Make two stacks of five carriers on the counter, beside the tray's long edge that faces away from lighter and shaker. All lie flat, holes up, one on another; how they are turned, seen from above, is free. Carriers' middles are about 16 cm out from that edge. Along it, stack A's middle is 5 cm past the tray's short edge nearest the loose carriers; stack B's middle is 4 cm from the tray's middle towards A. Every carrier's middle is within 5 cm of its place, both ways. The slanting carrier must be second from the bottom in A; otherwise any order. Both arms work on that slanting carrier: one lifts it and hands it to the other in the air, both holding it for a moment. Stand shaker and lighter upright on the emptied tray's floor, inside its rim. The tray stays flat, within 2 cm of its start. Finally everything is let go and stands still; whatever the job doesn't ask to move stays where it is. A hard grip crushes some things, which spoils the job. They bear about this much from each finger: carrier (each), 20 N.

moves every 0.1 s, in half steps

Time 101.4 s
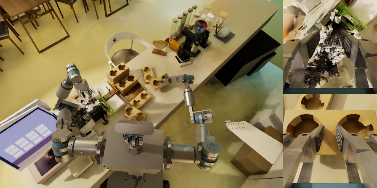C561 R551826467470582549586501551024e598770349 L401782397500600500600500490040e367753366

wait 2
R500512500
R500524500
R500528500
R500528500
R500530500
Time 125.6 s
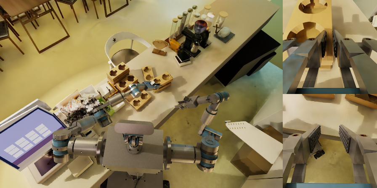C561 R575792388460587530561501579039e612783330 L549822451569560541551500414012e429766361

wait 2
L500512500
L500524500
L498530500e499490508
L500528500e499488510
L498522502500502502500
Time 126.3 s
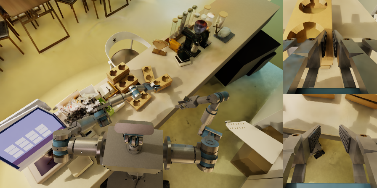C561 R575792388460587530561501579039e612783330 L549829451569560541551500414012e428766362

L500512500
L500508500
L500508500500500498514
L500508500500500500509
L500506500500500500526
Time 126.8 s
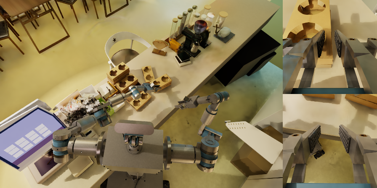C561 R575792388460587530561501579039e612783330 L548831451569560541551500414024e429765362

L500502500500500500520
L500500500500500500514
hold
hold
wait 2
L498488498
